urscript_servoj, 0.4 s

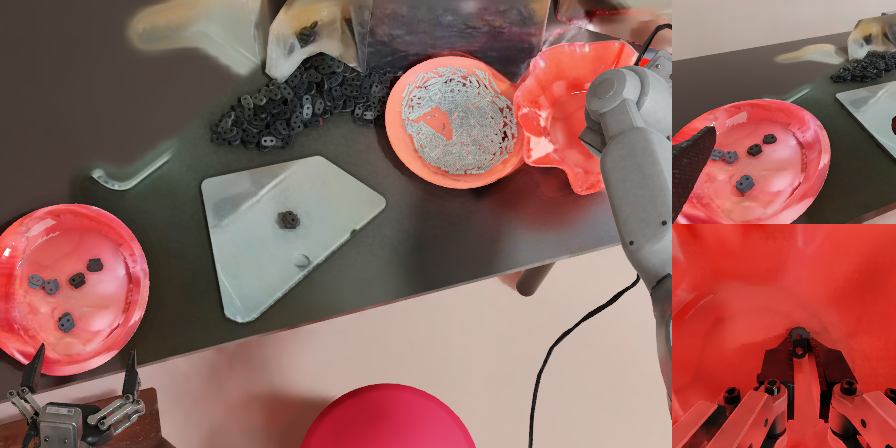R joints 16 56 -77 34 149 -30 44, 704 -469 17, 26 -23 -94, -66 -75 0, 13. L joints 101 -65 -28 -127 -20 7 -8, 419 218 146, 95 -12 -28, -12 -99 1, 100. Camera 147 -53 1376, 31 -2 -95, -5 -100 0
servoj([0.2719, 0.9808, -1.3421, 0.5906, 2.6060, -0.5192, 0.7597]) # right
rq_move(222) # right
servoj([1.7700, -1.1337, -0.4851, -2.2182, -0.3461, 0.1284, -0.1418]) # left
rq_move(0) # left

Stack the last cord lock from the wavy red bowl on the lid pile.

servoj([0.2982, 0.9586, -1.3390, 0.6361, 2.6133, -0.5202, 0.7868]) # right
rq_move(235) # right
